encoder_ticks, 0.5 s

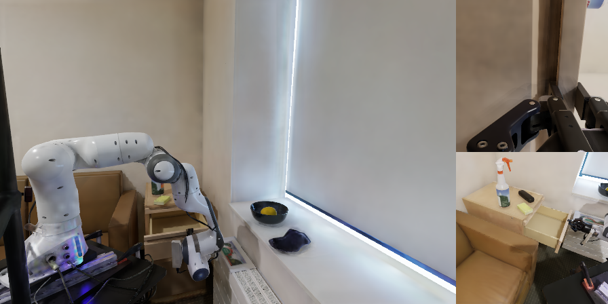R joints -39 83 1 -89 96 90 -84, 566 -97 -75, 71 71 3, -2 -3 100, 21. Camera -382 -806 542, 89 44 -14, 45 -89 2
1607,2995,2061,1038,3145,3074,1094,21

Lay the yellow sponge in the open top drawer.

1608,2980,2040,1021,3138,3072,1093,36
